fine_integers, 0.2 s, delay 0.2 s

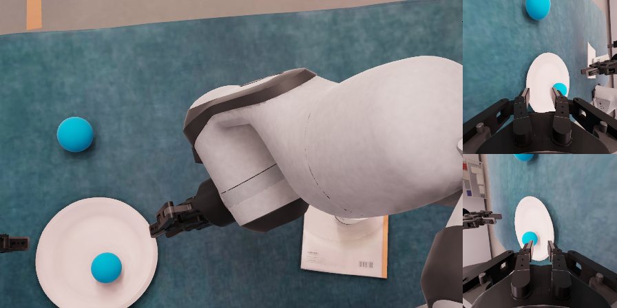R 246 91 85, -7 74 -67, 7 -67 -74, 26. L 255 335 91, 7 -68 -73, -18 -73 66, 39. Camera 23 21 983, 35 -5 -94, -15 -99 0
24563,9053,8499,-23049,-1191,501,2603,25532,33506,9087,23911,-1877,1683,3905

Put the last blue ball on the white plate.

24411,8623,8552,-23039,-1239,563,2599,35086,29869,9211,25043,-8110,3655,8471
